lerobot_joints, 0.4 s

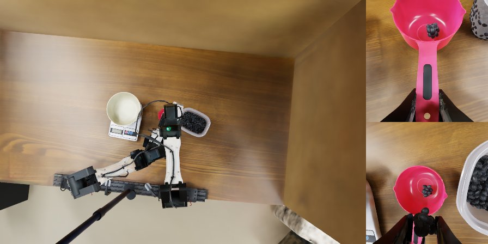R joints 10 98 73 -49 -5 25, 365 -174 112, 27 14 -95, -22 -96 -20, 21. L joints -62 117 69 -12 -30 -38, 287 -124 40, 64 -17 -75, -27 -96 -2, 20. Camera 271 -250 1342, 7 1 -100, 10 -99 0
{"right_j1.pos": 9.5, "right_j2.pos": 98.0, "right_j3.pos": 73.0, "right_j4.pos": -48.9, "right_j5.pos": -4.9, "right_j6.pos": 24.7, "right_grip.pos": 23, "left_j1.pos": -62.2, "left_j2.pos": 116.7, "left_j3.pos": 69.2, "left_j4.pos": -11.8, "left_j5.pos": -29.8, "left_j6.pos": -38.1, "left_grip.pos": 22}

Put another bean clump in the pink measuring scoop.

{"right_j1.pos": 12.5, "right_j2.pos": 109.7, "right_j3.pos": 80.2, "right_j4.pos": -50.6, "right_j5.pos": -3.1, "right_j6.pos": 28.9, "right_grip.pos": 22, "left_j1.pos": -62.2, "left_j2.pos": 116.7, "left_j3.pos": 69.2, "left_j4.pos": -11.8, "left_j5.pos": -29.8, "left_j6.pos": -38.1, "left_grip.pos": 0}
